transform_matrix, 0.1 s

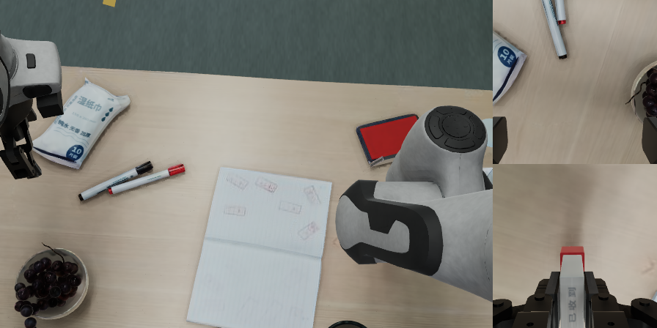R 399 -211 100, 3 1 -100, -36 93 0, 14. L 387 338 258, 0 0 -100, -94 -34 0, 85. Camera 21 -21 1037, 43 6 -90, 13 -99 0
right matrix: -0.932 -0.362 0.027 0.399 -0.362 0.932 0.005 -0.211 -0.027 -0.005 -1.000 0.100; gripper: 0.014
left matrix: 0.343 -0.939 0.000 0.387 -0.939 -0.343 0.001 0.338 -0.001 0.000 -1.000 0.258; gripper: 0.085

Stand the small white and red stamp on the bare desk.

right matrix: -0.929 -0.371 0.003 0.412 -0.371 0.929 0.003 -0.242 -0.004 0.002 -1.000 0.094; gripper: 0.000
left matrix: 0.344 -0.939 0.000 0.387 -0.939 -0.344 0.002 0.338 -0.002 0.000 -1.000 0.258
